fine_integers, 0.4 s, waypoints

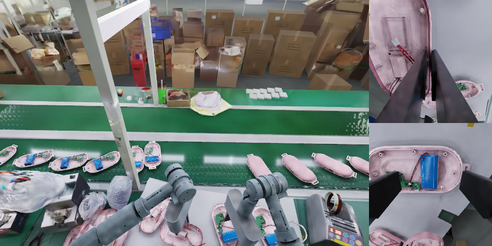R 454 -186 74, 0 0 -100, -98 -22 0, 87. L 487 -4 78, -6 -10 -99, 93 -36 -2, 5. Base. Camera 215 -1 808, 76 0 -64, 0 -100 0
45409,-18619,7429,24510,-19596,40,8728,48699,-446,7809,25468,17438,-1627,466,0,0,0

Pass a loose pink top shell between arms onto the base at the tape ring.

45402,-18628,7407,24509,-19596,41,8800,47250,-3721,11433,24421,12755,-5408,0,-25,-20,2
